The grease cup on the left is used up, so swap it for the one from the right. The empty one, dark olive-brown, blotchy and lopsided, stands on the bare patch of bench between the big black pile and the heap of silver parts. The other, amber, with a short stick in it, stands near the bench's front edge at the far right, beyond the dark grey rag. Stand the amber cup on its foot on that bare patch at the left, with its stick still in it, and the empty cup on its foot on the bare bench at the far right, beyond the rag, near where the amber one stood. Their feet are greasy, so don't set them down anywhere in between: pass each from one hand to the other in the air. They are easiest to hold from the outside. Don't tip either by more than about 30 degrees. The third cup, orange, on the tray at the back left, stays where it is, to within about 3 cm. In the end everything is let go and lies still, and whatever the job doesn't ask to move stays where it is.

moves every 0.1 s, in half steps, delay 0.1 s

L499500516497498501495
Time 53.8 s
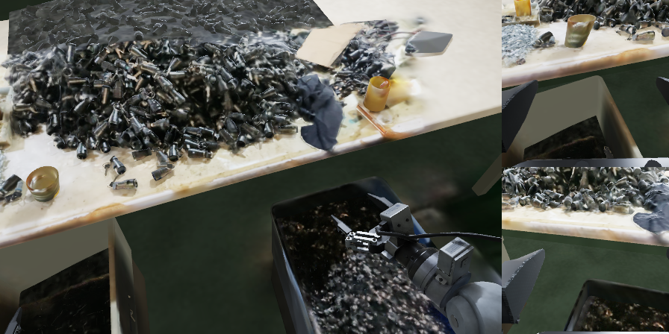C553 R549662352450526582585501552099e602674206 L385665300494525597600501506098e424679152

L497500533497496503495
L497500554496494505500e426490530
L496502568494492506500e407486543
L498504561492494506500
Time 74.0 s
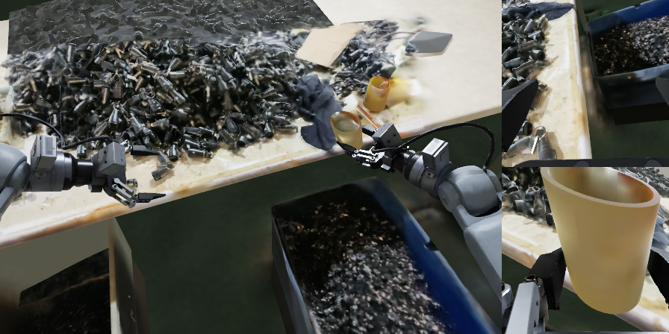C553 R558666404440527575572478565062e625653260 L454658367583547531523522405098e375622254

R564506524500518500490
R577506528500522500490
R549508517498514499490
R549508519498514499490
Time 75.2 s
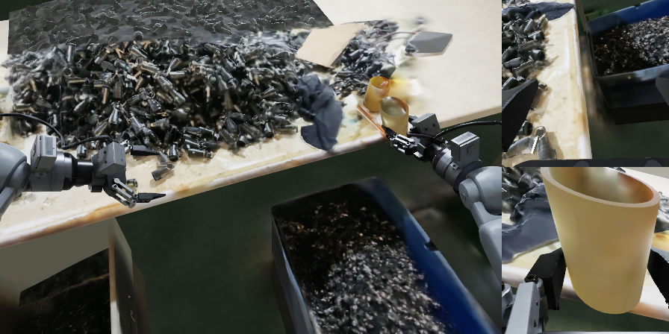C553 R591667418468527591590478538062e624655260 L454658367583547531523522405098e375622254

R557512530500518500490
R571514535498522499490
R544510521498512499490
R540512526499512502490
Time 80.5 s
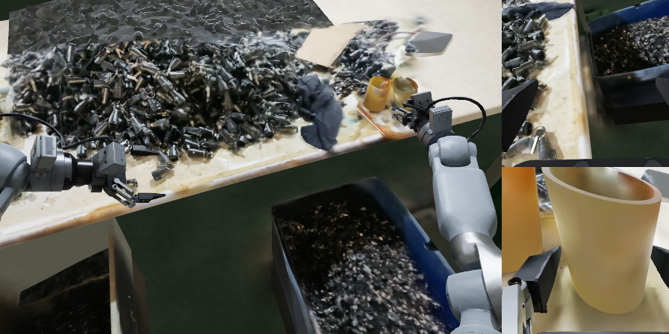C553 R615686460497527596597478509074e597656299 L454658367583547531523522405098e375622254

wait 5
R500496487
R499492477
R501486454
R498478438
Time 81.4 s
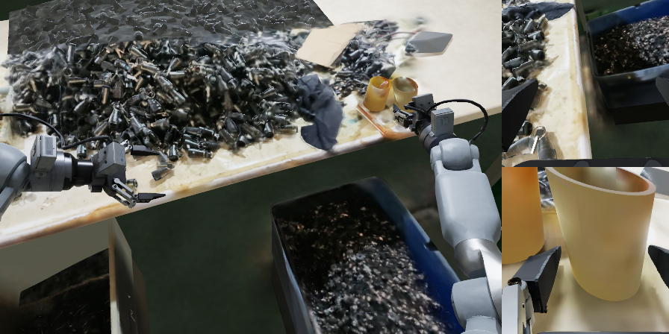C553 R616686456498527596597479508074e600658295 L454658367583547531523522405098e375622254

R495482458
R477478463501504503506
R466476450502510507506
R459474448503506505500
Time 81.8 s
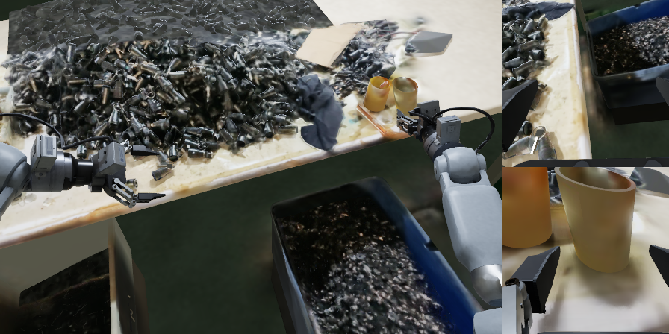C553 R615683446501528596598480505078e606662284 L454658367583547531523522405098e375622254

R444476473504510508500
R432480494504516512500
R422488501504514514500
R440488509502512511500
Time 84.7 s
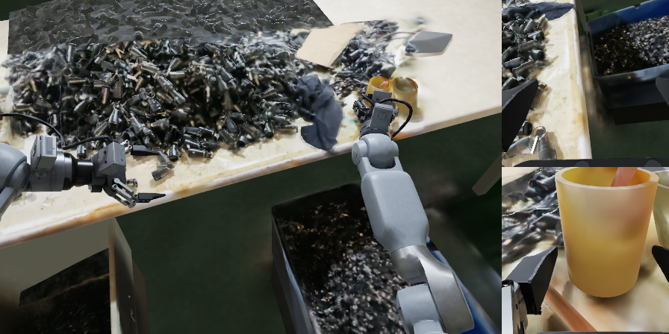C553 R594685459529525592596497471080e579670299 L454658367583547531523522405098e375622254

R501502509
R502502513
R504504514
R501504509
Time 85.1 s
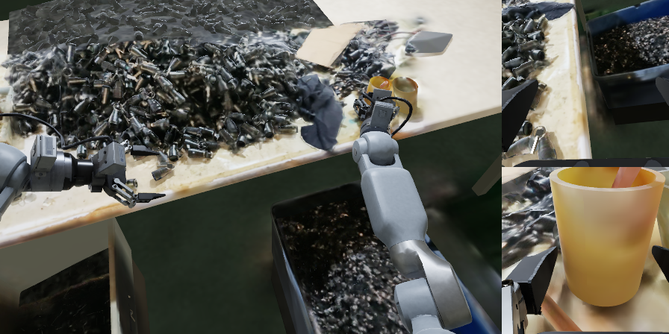C553 R595685461529525592596497471080e578668301 L454658367583547531523522405098e375622254

R499504504498500499460
R497500503500500500460
R497500501500500500460
R498500499500500500460
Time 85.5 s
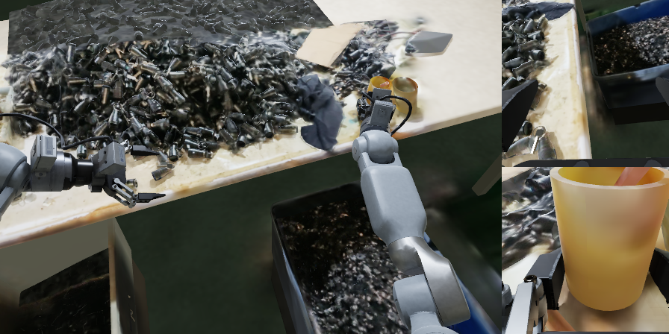C553 R595686462529526592596497471062e578668302 L454658367583547531523522405098e375622254

R498500499500500500460
R498500499500500500460
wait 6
R497490501
R494480500
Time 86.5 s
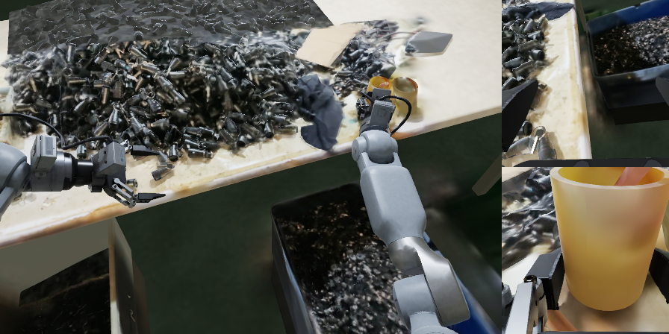C553 R595686462529526592596497471063e578668302 L454658367583547531523522405098e375622254

R486458497
R482442498
R485444499
R492454499
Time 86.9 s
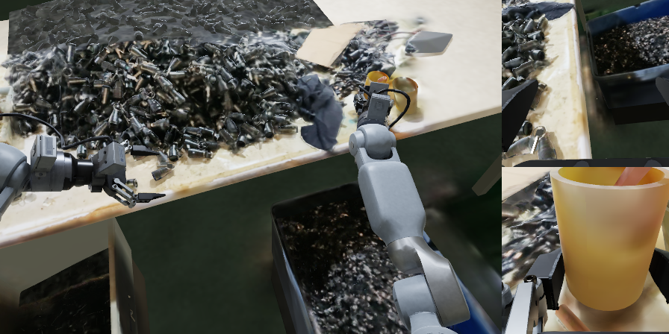C553 R591680461529527592596496471063e578668302 L454658367583547531523522405098e375622254

R500470500
R504482501
R506490502
R506492502
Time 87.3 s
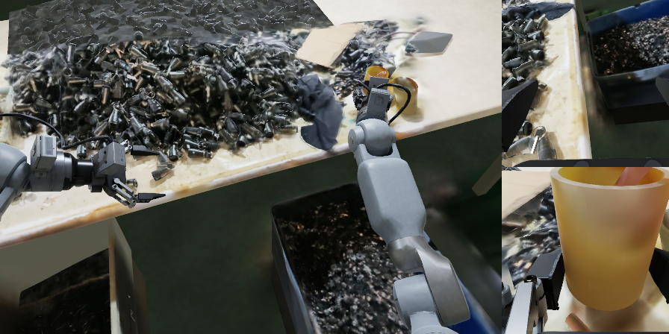C553 R590676461529526592596497471063e578667302 L454658367583547531523522405098e375622254

R506492502
R504496499
hold
hold
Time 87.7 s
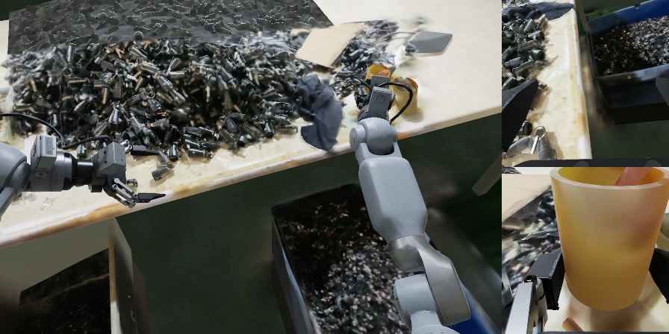C553 R591675461529526592596497471063e578667302 L454658367583547531523522405098e375622254

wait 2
R492500493500498500490
R484498484500494500490
R470496469500486500490
R460492455500482500490
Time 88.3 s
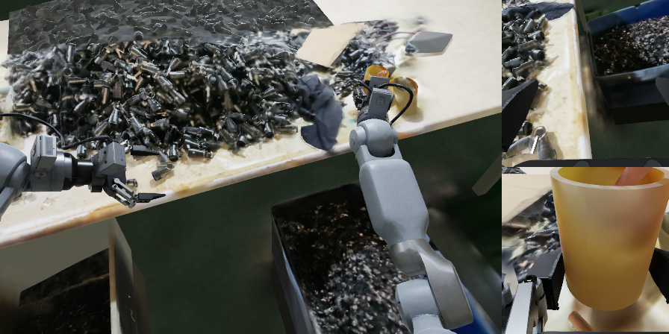C553 R588674459526526593596497474063e580669299 L454658367583547531523522405098e375622254

R452488450501480498490
R443486451503476499490
R446488454502478501490
R448492455500478500490
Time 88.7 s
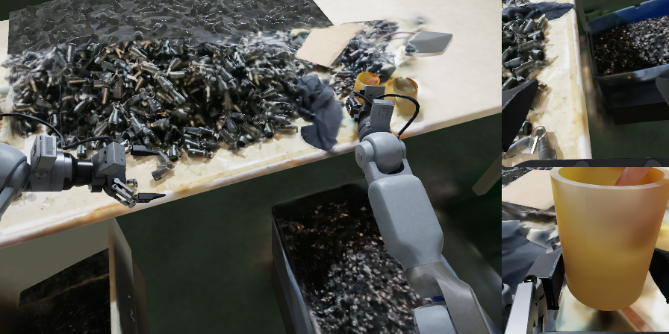C553 R579673449512526596599497488063e588673290 L454658367583547531523522405098e375622254

R441494455501474498490e553494461
R444494454501474498490e556488464
R440498454501474498490
R433500454500472500490
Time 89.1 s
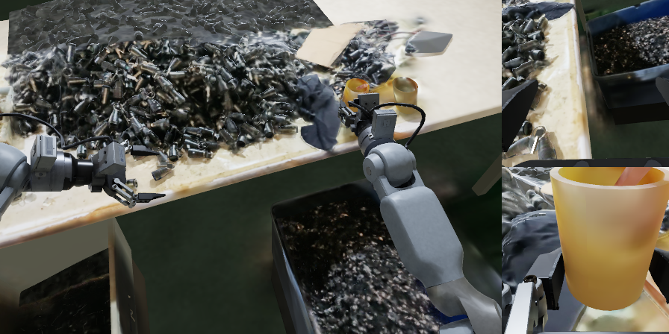C553 R568671441495526596600497506063e597672283 L454658367583547531523522405098e375622254

R440500459500474500490
R444498460501476498490
R441498457501474498490e541476480
R442500459500476500490e539474484
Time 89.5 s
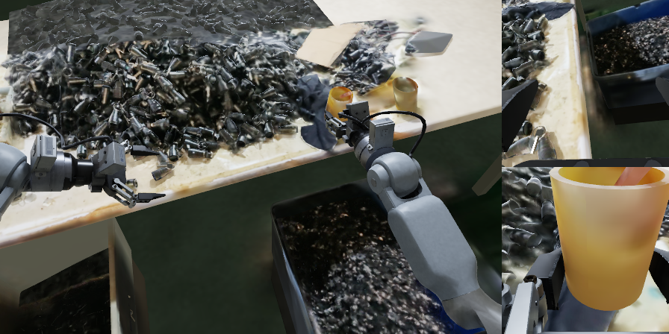C553 R555671432477526594597497525063e603670278 L454658367583547531523522405098e375622254

R444504460501476498490
R436506457500472500490
R443506462498476499490
R443504462500476500490
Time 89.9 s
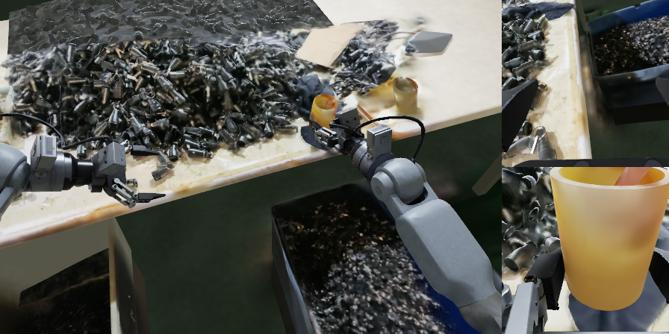C553 R544671424460525588591497542063e609666275 L454658367583547531523522405098e375622254

R436504457500472500490
R443506462498476499490
R445504462500476500490
R438500460500474500490
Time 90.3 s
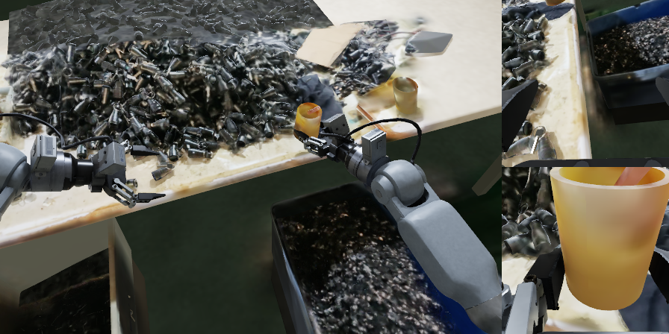C553 R532671416445526580582497557063e611664275 L454658367583547531523522405098e375622254

R446502465501476498490
R444500466501476498490
R441502463500474500490
R448502467500476500490
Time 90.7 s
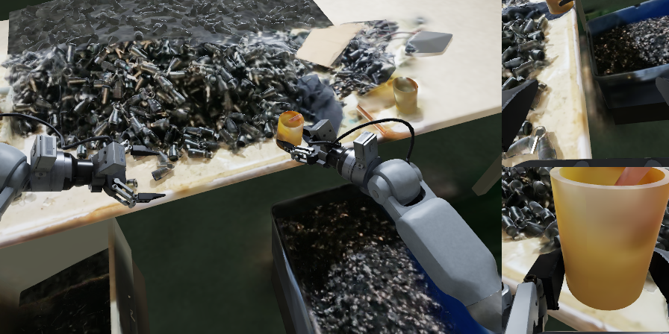C553 R519671408431526568570497572063e612662277 L454658367583547531523522405098e375622254

R451504471500476500490
R444504466500474500490
R447504469500478500490
R445504469500478500490
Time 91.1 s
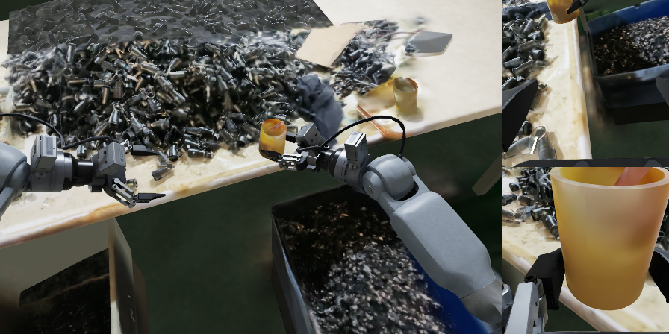C553 R508670400420525554555497583063e610661280 L454658367583547531523522405098e375622254

R442504466500474500490
R447504469500476500490
R447504469498476499490
R442504466498474499490
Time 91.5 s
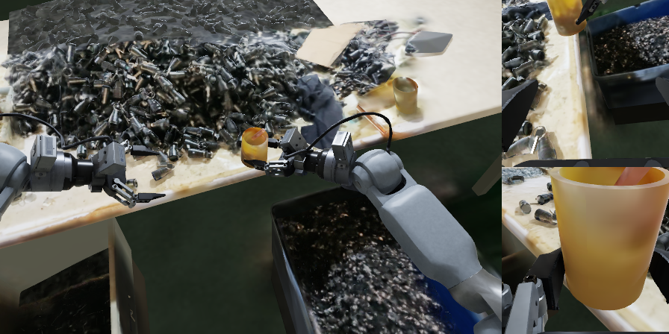C553 R496671393412525539540497592063e607661285 L454658367583547531523522405098e375622254

R444504471500478500490
R446506471500478500490
R442506466500474500490
R445502469500476500490
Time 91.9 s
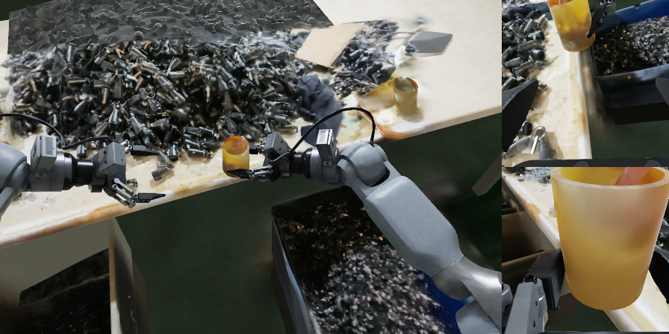C553 R485671386406526523522497597063e601662291 L454658367583547531523522405098e375622254

R444504471500476500490
R443504468500474500490e449508533
R447504469498478499490e449508531
R455502476498482499490
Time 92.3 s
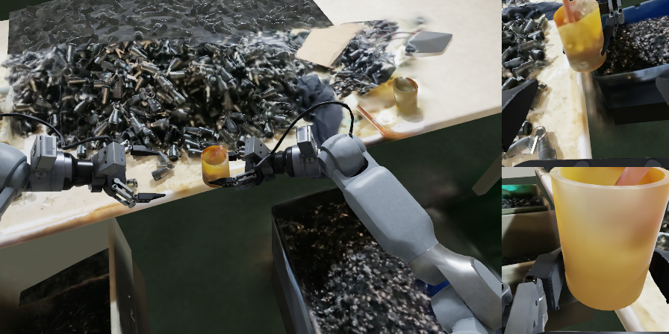C553 R473671378403526505504497600063e592662298 L454658367583547531523522405098e375622254

R462502481500484500490
R467504485500486500490
R475506487500488500490
R480504491500492500490
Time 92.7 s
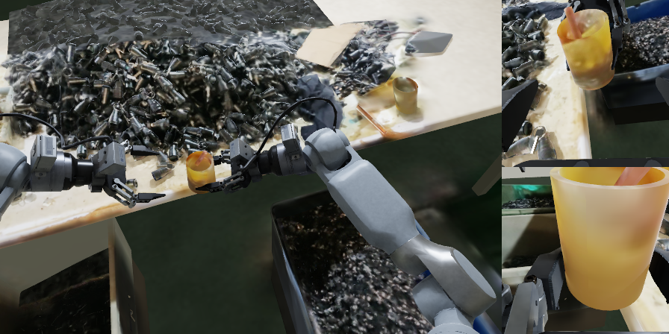C553 R466671374403525494493497600063e586662302 L454658367583547531523522405098e375622254

R487504494
R489504494498496499490
R488504492498494499490
R484502492500494500490
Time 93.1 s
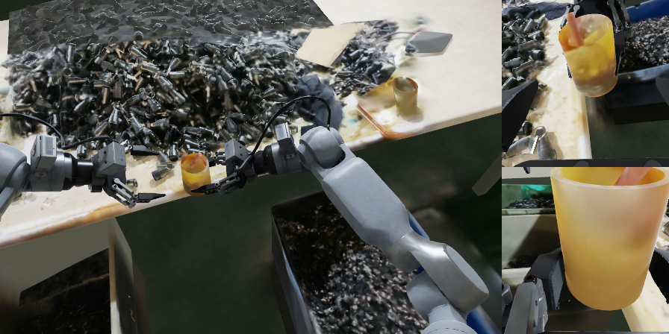C553 R463671372404525490489497599063e583662304 L454658367583547531523522405098e375622254

R485502493500494500490
R486504491500494500490
R493504496
R496504499e502490507
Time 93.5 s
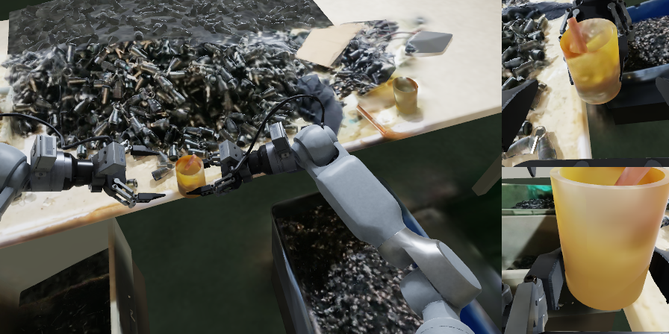C553 R461671371404525487485497599063e581662305 L454658367583547531523522405098e375622254

Re503490505
R501504503
R501504503
hold
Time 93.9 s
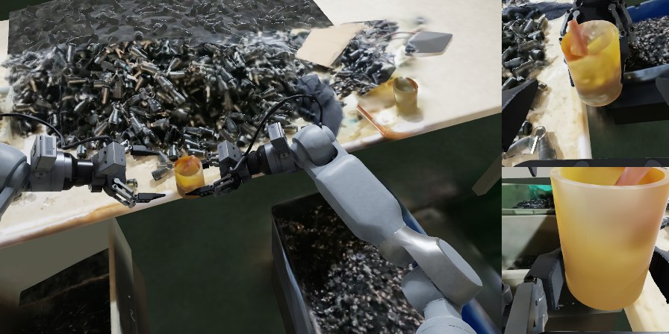C553 R461671370404525486485497599063e581661306 L454658367583547531523522405098e375622254

hold
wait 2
L504500501499498497500
L508500503495496496500
L517502506489494496500
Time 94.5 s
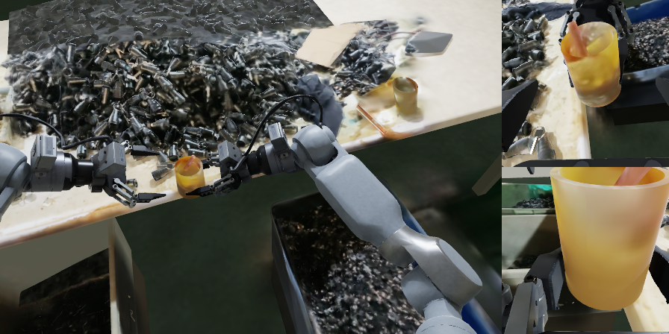C553 R461671371404525486485497599063e581661306 L454658367583547531524521405098e375622254

L524500510485490495500
L533504513484490492500
L535508514485490493500
L530510512489492496500
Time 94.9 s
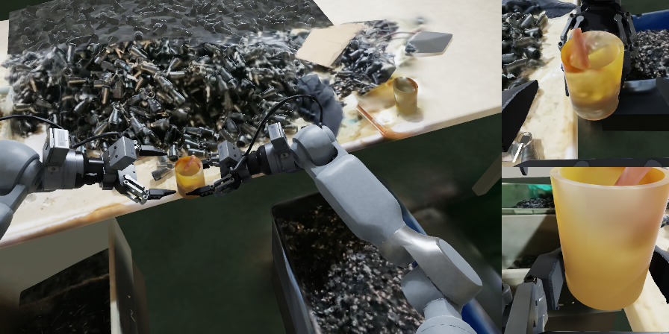C553 R461671371404525486485497599063e581661306 L459659369583546531530509405098e377623257

L522508510494496498500
L520508509
L518510508
L513510506498498499500
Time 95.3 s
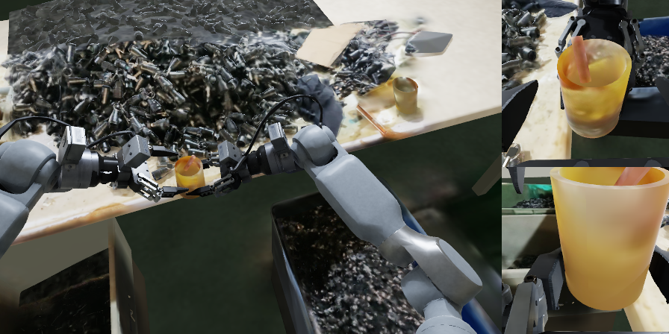C553 R461671371404525486485497599063e581661306 L464660370583546531533505406098e379624259

L510508508
L510508508
L510508508
L511510506
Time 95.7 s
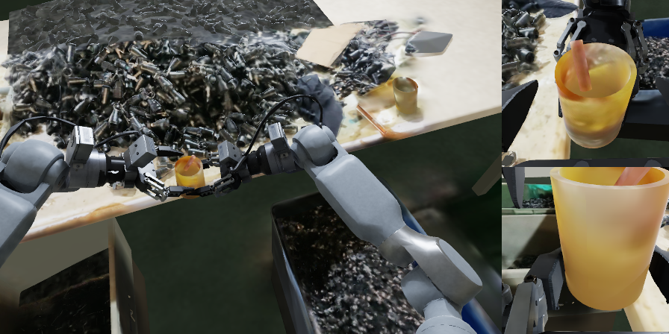C553 R461671371404525486485497599063e581661306 L467662371583546531533504406098e380625261

L505508504498500499460e505512504
L501504503498500499460e504512501
L497500501500500500460
L500498500500500500460
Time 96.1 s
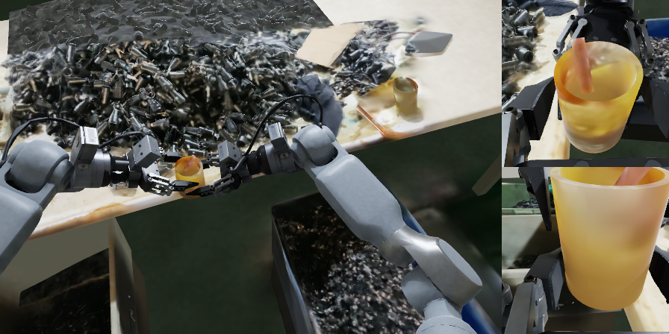C553 R461671371404525486485497599063e581661306 L468663372583546531533504406065e381626262

L501500498500500500460
L501500498500500500460
L500500500500500500460
hold
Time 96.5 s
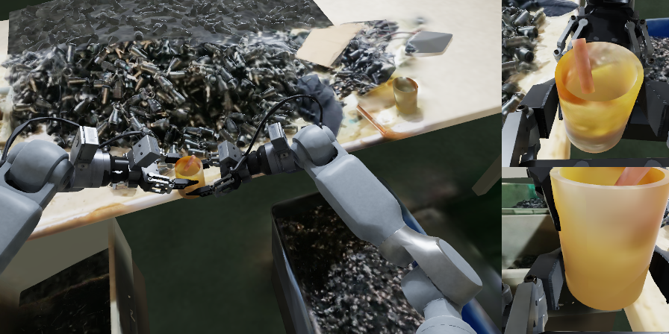C553 R461671371404525486485497599063e581661306 L468663372583546531533504406060e381626262

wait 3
R500500500500500500530
R500500500500500500530
R500500500500500500526
R500500500500500500509
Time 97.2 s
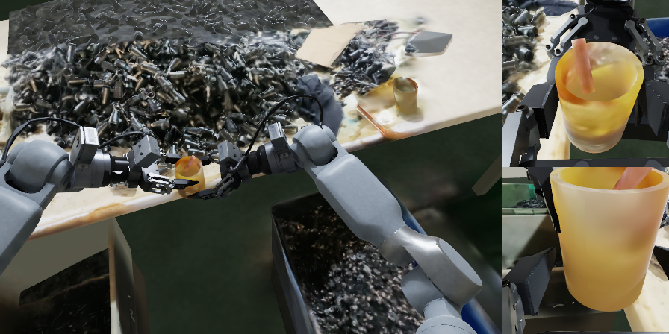C553 R461671371404525486485497599090e581661306 L468663372583547531533504406060e381626262

hold
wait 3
L491498497
L479496493500498500490
L455494491500494500490
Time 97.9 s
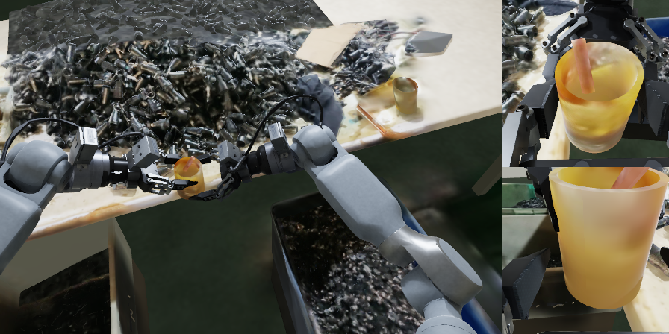C553 R461671371404525486485497599091e581661306 L467663372583547531533504406060e380626260

L441492488500492500490
L430492493500486500490
L431492498500482500490
Re507488504 L435494503502482501490
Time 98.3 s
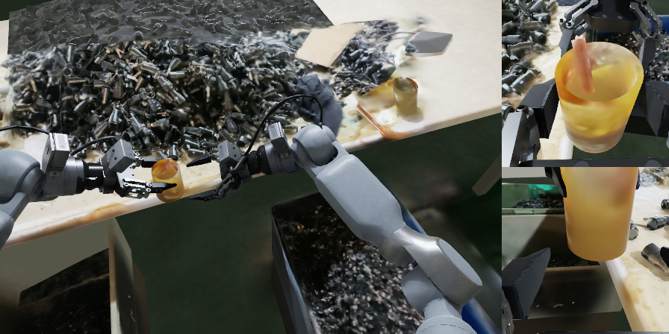C553 R461671371404525486485497599091e581660306 L452662370579547539542503410060e374626252

Re509488505 L434496507502480501490e480516459
R502504501 L430498512500476500490e482520460
L430496514501474498490
L432496515503474499490
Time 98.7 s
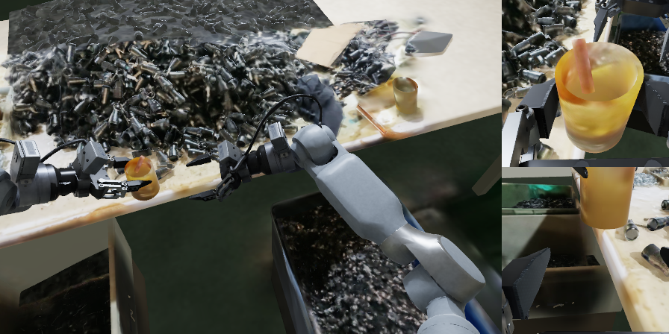C553 R461671371404525486485497599091e582659306 L437661372572547551557503418060e370628244

L431498517502472501490
L438500515500476500490
L440498516500476500490
L432498519500472500490
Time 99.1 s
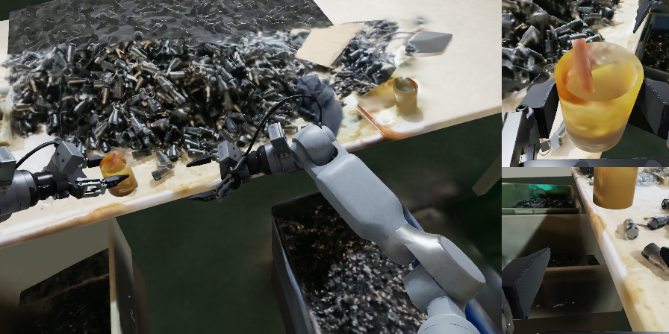C553 R461672371404525486485497599091e582659306 L425661374563547562569503428060e368628238

L442498516502476501490
Re507488504 L442498516502474501490
Re507488504 L436500521500470500490
L444498517500476500490
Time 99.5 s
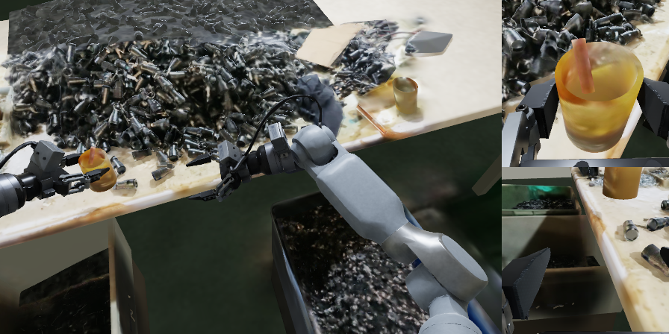C553 R461671371404525486485497599091e583658307 L412661378549546574582504443060e366629234

L446500517500476500490
L434500520500472500490
L444502515499476502490
L442502516501476503490
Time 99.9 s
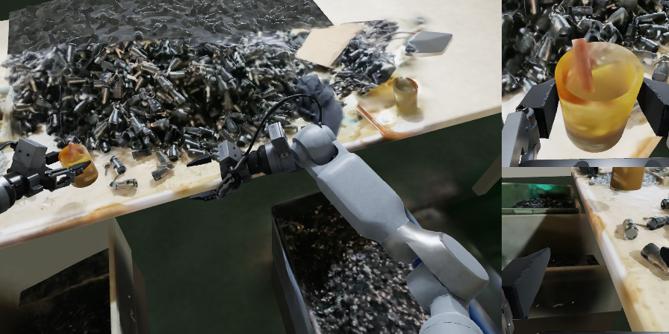C553 R461671371404525486485497599091e583658307 L400661382535547581591503459060e366630232

L436504521502472501490
L442506516500476500490
L442508516500476500490
L433510522500472500490
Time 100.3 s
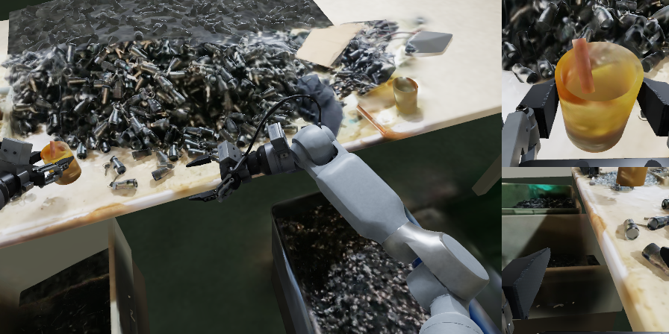C553 R461671371404525486485497599091e583658307 L388662385520547586597504475060e366631231

L446512516500478500490
L447518514500478500490
Re505490504 L442524516502474501490
Re505488504 L458520513502482501490
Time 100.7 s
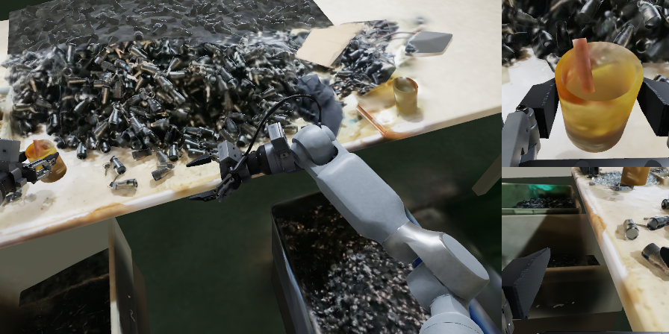C553 R461671371404525486485497599091e583658307 L377665388505547588600504493060e367633233

L474524508500490500490e502494507
L475526506500490500490e500492506
L475530504499490502490
L484518505499494502490
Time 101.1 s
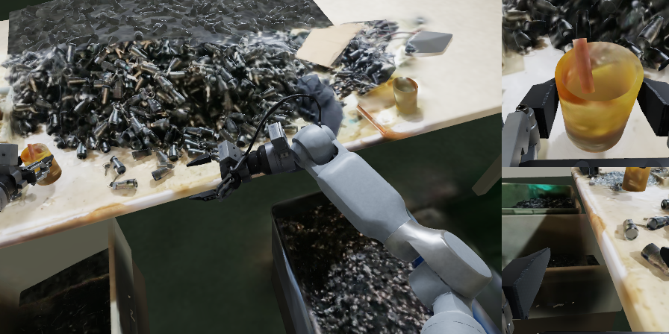C553 R461671371404525486485497599091e584657307 L372671390498547588600503501060e367634234

L493518502
L496518501
L496520501
L496518501
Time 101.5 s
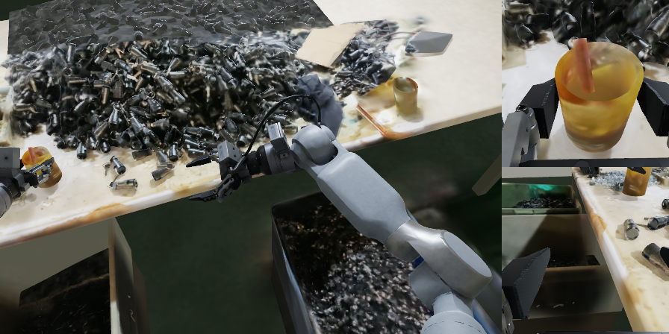C553 R461672370404525486485497599091e584656307 L371674390497547588600503502060e368635235

L496514501
L496512501
L497514501
L498512499
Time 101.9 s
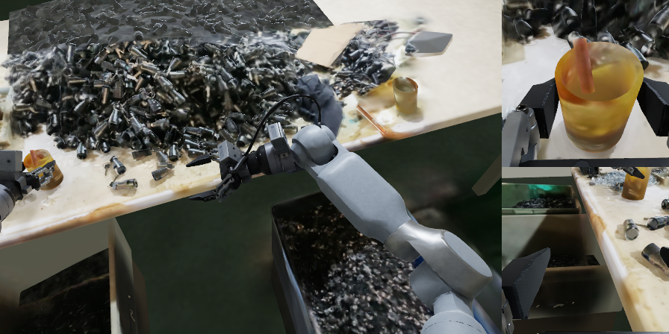C553 R461671371404525486485497599091e584656307 L370677390496547588600503502060e368635235

L498508499e497492501
Le497490501
L496500501
L494500500
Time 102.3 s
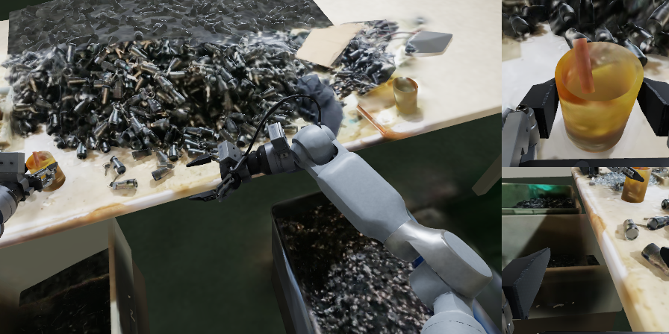C553 R461671371404525486485497599091e584656307 L371678390497547588600503502060e368635235

L494500500
L494500500
hold
hold
hold
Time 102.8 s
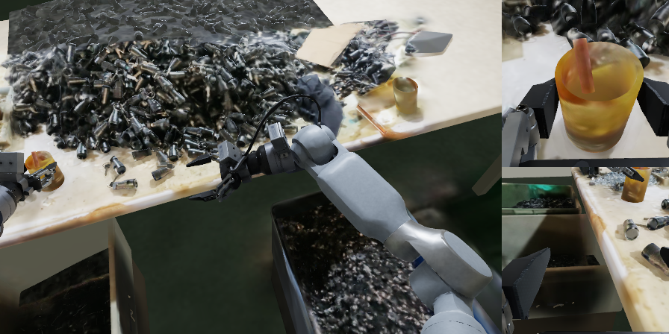C553 R461671371404525486485497599091e584656307 L370678390496547588600504502060e368634235

hold
L500500500500500500529
L500500500500500500529
L500500500500500500525
L500502500500500500509
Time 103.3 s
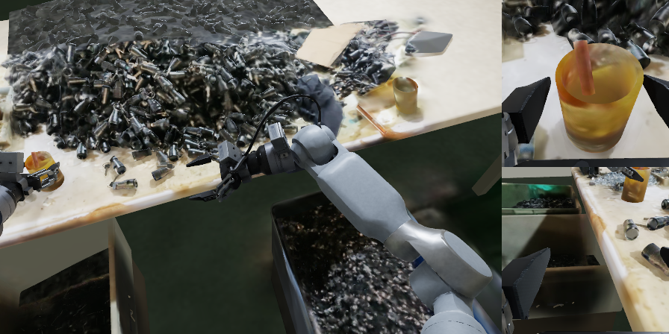C553 R461671371404525486485497599091e584656307 L370678390496547588600504502083e368634235

hold
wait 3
L502494488
L503488480
L505474460
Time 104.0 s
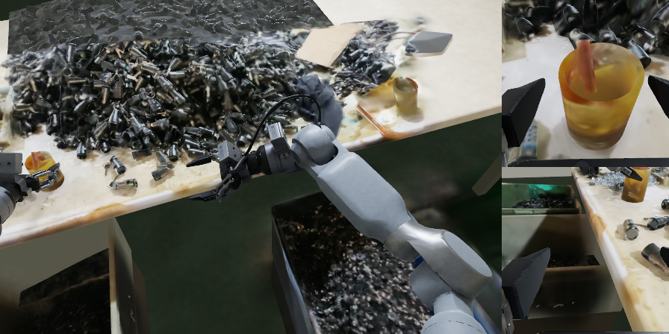C553 R461671371404525486485497599091e584656307 L370677389496547588600504503088e367634233

L510460446
L510452438
L515450437
L516460453
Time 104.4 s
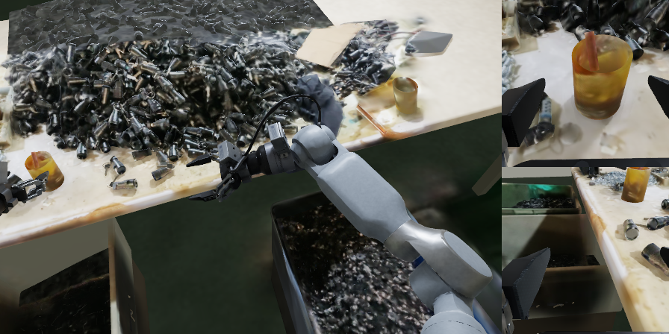C553 R461671371404525486485497599091e584656307 L369671377495547588600504503088e364631223

L513470467
L512486483
L506492496
L504496501
